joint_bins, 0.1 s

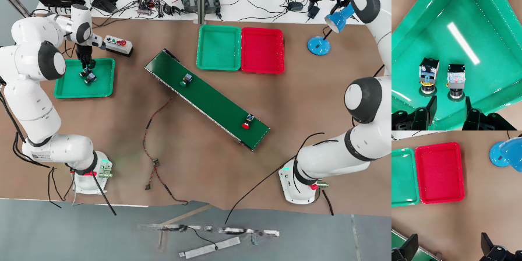R joints 4 2 -2 -85 4 90 9, 575 -489 489, 5 8 -100, -12 -99 -9, 88. L joints 1 26 3 -110 17 115 33, 530 637 100, -33 26 -91, -62 -78 0, 42. Camera -217 -25 1213, 34 2 -94, 4 -100 -1

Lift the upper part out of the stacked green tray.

128 128 128 128 128 128 128 255 128 131 128 127 128 131 126 122
